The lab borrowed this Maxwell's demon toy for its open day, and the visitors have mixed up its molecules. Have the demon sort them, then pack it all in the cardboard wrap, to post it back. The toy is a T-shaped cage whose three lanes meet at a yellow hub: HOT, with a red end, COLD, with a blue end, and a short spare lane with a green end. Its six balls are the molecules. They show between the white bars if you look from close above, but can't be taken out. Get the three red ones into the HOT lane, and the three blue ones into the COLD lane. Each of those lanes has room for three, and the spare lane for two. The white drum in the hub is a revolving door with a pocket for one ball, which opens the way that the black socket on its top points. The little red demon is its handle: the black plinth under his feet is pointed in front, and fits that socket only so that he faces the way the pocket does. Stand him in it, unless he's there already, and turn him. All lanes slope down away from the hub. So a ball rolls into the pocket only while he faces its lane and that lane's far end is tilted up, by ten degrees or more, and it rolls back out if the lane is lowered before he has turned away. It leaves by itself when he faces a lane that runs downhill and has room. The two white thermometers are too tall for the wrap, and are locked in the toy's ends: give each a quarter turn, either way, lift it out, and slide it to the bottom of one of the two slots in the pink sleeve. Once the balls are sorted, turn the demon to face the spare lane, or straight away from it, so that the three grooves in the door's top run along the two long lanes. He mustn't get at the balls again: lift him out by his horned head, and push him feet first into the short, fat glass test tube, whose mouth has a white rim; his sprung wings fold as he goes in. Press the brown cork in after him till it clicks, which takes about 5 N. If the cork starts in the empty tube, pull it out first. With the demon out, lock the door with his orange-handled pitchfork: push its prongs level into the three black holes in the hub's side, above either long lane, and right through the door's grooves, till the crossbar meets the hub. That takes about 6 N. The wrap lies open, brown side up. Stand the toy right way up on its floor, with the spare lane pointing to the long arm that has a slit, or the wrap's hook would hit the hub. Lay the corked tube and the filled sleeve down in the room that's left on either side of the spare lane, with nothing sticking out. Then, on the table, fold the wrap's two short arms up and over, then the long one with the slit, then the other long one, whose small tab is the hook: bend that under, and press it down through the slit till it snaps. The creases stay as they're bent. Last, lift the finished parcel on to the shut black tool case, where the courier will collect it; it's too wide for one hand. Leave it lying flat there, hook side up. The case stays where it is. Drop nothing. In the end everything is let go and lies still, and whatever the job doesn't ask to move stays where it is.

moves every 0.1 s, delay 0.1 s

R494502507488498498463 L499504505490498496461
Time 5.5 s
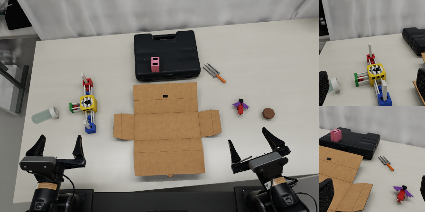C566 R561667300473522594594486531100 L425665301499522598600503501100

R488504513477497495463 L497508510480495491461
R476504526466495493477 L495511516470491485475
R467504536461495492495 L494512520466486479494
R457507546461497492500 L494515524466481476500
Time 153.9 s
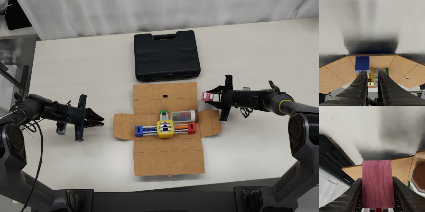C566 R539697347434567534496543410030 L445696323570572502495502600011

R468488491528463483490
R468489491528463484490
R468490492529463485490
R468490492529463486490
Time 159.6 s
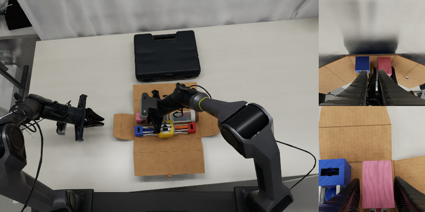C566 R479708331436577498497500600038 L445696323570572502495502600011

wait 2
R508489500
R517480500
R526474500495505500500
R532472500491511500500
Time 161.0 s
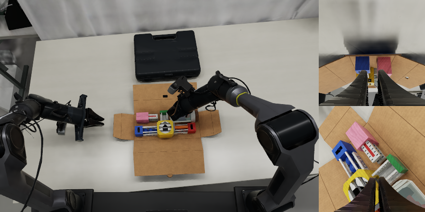C566 R508694331436577496558552563000 L445696323570572502495502600011

R543501495467536498500
R543502494467536498500
R542502494467536498500
R541502494468536498500
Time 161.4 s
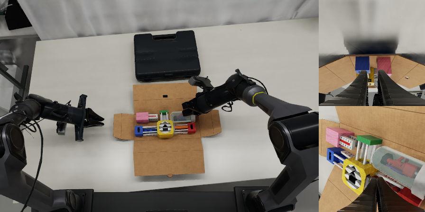C566 R522695330436577494575564513000 L445696323570572502495502600011

R540502494468536498500
R540502494468536498500
R540501493467536499500
R540501493467536499500
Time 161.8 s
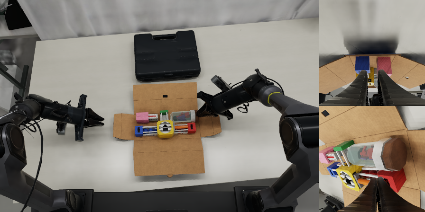C566 R534696330435576493571558460000 L445696323570572502495502600011

R540501493467537500500
R540501492467537500500
R540501492467537500500
R539500491467537501500
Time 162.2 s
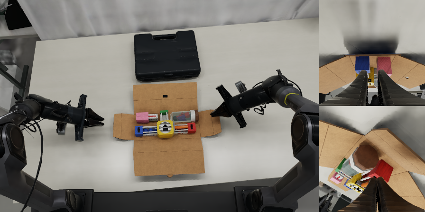C566 R548696329433574495545536419000 L445696323570572502495502600011

R537504491468535502500 L502508501500500500489
R534507491469534503500 L504517501500500500489
R522519492476525502500 L506525501
R511530493483517502500 L506529501
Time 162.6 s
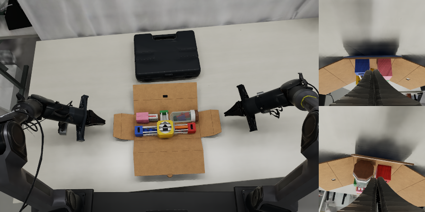C566 R559697329430572499510508401000 L447700323570571501496502600000

R500537494490508501500 L506530499
R496539497495505499500 L506530499
R497526499498503499500 L503520498
R498514499 L501511497
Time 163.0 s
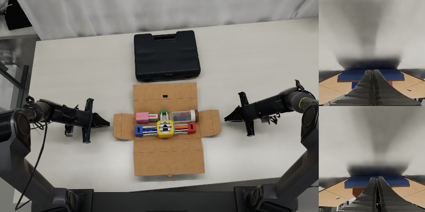C566 R559708327430571497504500400000 L449708324570571502496502600000

R499506499 L500505497
R499503498 L500503497
R499503498 L500503496
R499503498 L500503496
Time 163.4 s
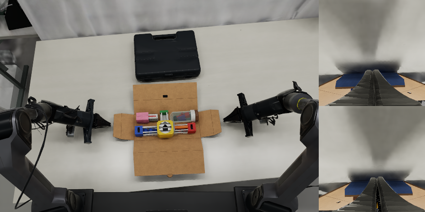C566 R559708327430571497504500400000 L449709324570571502495502600000

R499503498 L500503497
R500502499 L500502498
hold
hold
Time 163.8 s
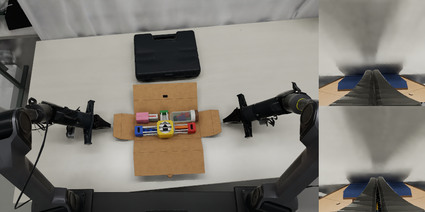C566 R559709327430571497503500400000 L449710323570572502495502600000

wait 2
R494502500 L507501501
R487504499 L513503502
R482501498 L517498502
R480496499 L518493502500501499500
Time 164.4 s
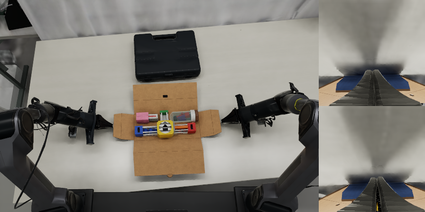C566 R555710326430571497503499400000 L452710323570572501496502600000

R481487500 L518486502
R482479501 L517479502
R482474501 L519474503501499500500
R480473500 L520472503
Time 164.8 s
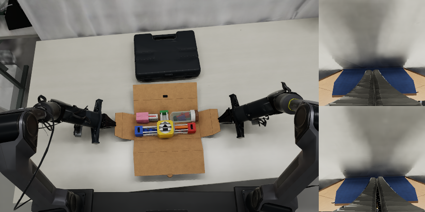C566 R550706326431572497504500400000 L457706323569572501497502600000

R478474499500500499500 L522474502500499501500
R476474498 L522476502500499502500
R474478498500500499500 L524479503
R473481498500500498500 L524482504501500503500
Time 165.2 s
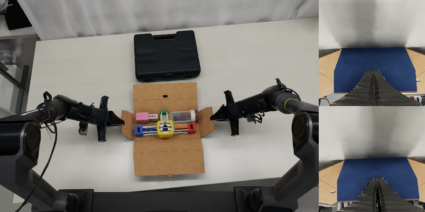C566 R543700326432573497504500400000 L465700323568573500496503600000

R472486499500500497500 L526486505501500504500
R471490500501501497500 L527489506502500504500
R472496502501501497500 L526496506502499504500
R473501503501501497500 L525500506502499503500
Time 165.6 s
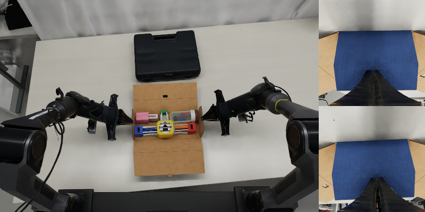C566 R534698325435576496505499400000 L473699323565576500497503600000

R479505503 L520504506
R482507502 L517507506
R486507502 L514506505
R487507501 L513505505
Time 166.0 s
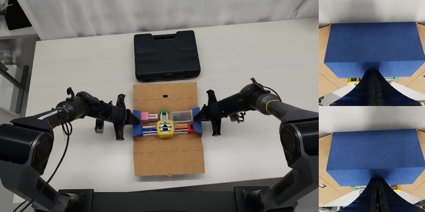C566 R528699326436577498503500400000 L478700324564577501495503600000

R489505500 L510503504
R491504500 L509502505
R494503501 L506500505
R497502501 L503499506
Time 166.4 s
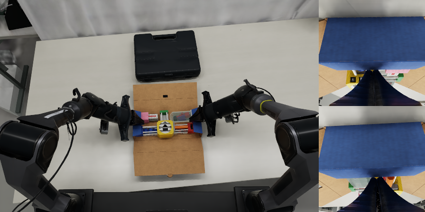C566 R525700325436577497503499400000 L481702323564577500496503600000

R504489503 L499492506
R510478504 L496485506
R517481524499504502500 L494479506
R522487543499507505500 L493474505
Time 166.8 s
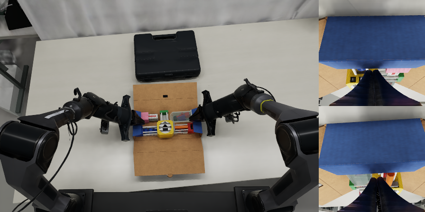C566 R527698327436577498502499400000 L481700323563577500496503600000

R525497562499509507500 L500480502505509502500
R527505569499509508500 L507488499507518505500
R527507571501508509500 L514494496511530509500
R526506571502507509500 L519497493514538512500
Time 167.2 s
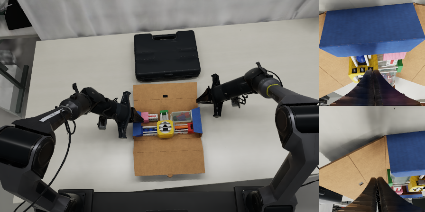C566 R535700349431572505491498400000 L482696323560580496511496599000

R517511556503505508500 L520500491515542514500
R509517540503503506500 L520501491516543515500
R499523520501501504500 L519501492516543515500
R493527509 L519501493517543515500
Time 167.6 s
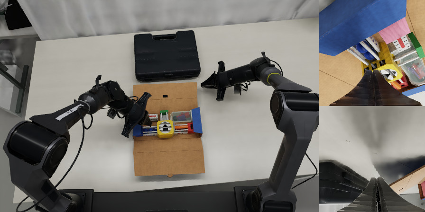C566 R539707364427567510486499401000 L490697320542590485556487582000

R494517505 L519501494517543516500
R497506505 L519501494518542517500
R499497505503500500500 L519500495518542517500
R499495505503500500500 L518500496519541518500
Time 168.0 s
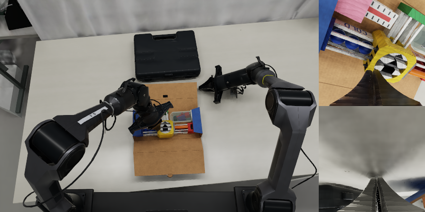C566 R538713364426567509486497401000 L497699316519597487589489543000

R500495505503500500500 L516499498517536516500
R500495504 L514498500515530514500
R500495504 L507497503510518509500
R500495503 L502496505506509504500
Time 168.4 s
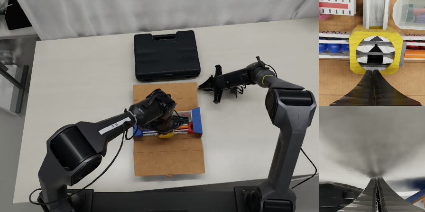C566 R538713364426567510486498401000 L502700313501600498600499508000

R500496503 L500495506504503501500
R500497501 L499495507503501500500
R500497501 L499495507
L499495507
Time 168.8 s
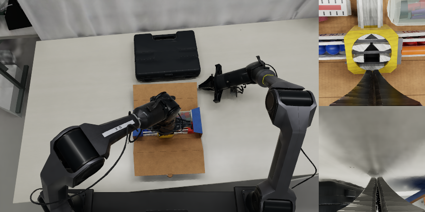C566 R538712365426567510486499401000 L502700313499600499600501505000

L500495505
L501495504
L501495504
L501496503
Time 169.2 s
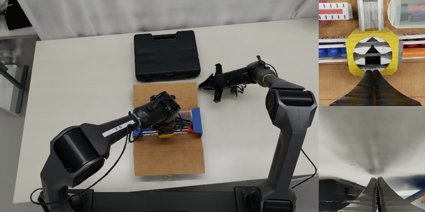C566 R538711365426566510486500401000 L502700314499600501600501505000

L500497501
hold
hold
hold
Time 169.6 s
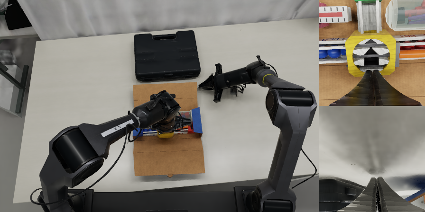C566 R538711365426566510486500401000 L502699315500600501600500505000

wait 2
R495501500 L500505500
R490502500 L500509500
R487502500 L500513500
R486502499 L500516499
R486503499 L493525494497500504500
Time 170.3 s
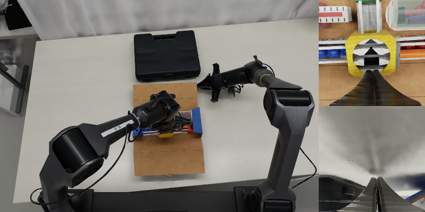C566 R535711365426567511486501401000 L502700315500600501600500505000

R486503499 L486532489494500507500
R488493495499500501500 L481535485493500510500
R490483492498499500500 L479536483492500510500
R493475487 L476539480491500511500
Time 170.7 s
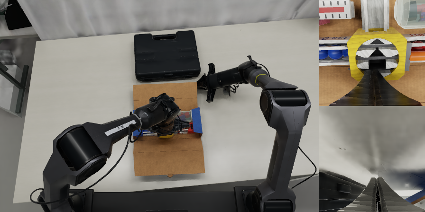C566 R531710365426567511486502401000 L501703313497600499600503505000

R491470483498498501500 L473543478490500513500
R490470477498496501500 L474542479490500512500
R490471473498496502500 L474541479491500512500
R490473468497495502500 L475541480491500512500
